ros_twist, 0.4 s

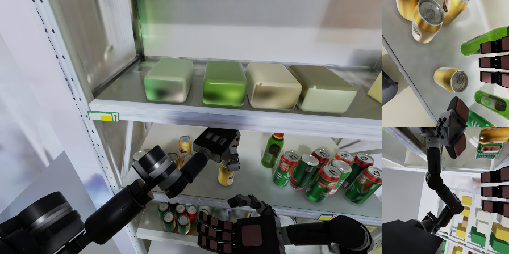R 412 -108 132, 86 52 1, -49 81 -33, 84, tips -29 89 163, -4 178 201, -5 203 177, -4 221 147. L 614 -158 153, -1 -92 -40, -95 -12 29, 80, tips -26 -96 160, -6 -181 188, -13 -203 162, -12 -220 132. Base. Camera 105 0 685, 81 -1 -59, 0 -100 1

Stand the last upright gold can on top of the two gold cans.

right_twist: {linear: {x: 0.000, y: 0.000, z: 0.000}, angular: {x: 0.00, y: 0.00, z: 0.00}}
right_gripper: {position: 0.084}
right_thumb: {thumb_x: 0.000, thumb_y: 0.000, thumb_z: 0.000}
right_index: {index_x: 0.000, index_y: 0.000, index_z: 0.000}
right_middle: {middle_x: 0.000, middle_y: 0.000, middle_z: 0.000}
right_ring: {ring_x: 0.000, ring_y: 0.000, ring_z: 0.000}
left_twist: {linear: {x: 0.001, y: 0.000, z: -0.023}, angular: {x: 0.00, y: 0.00, z: 0.00}}
left_gripper: {position: 0.080}
left_thumb: {thumb_x: 0.000, thumb_y: 0.000, thumb_z: 0.000}
left_index: {index_x: 0.000, index_y: 0.000, index_z: 0.000}
left_middle: {middle_x: 0.000, middle_y: 0.000, middle_z: 0.000}
left_ring: {ring_x: 0.000, ring_y: 0.000, ring_z: 0.000}
cmd_vel: {linear: {x: 0.000, y: 0.000}, angular: {z: 0.000}}
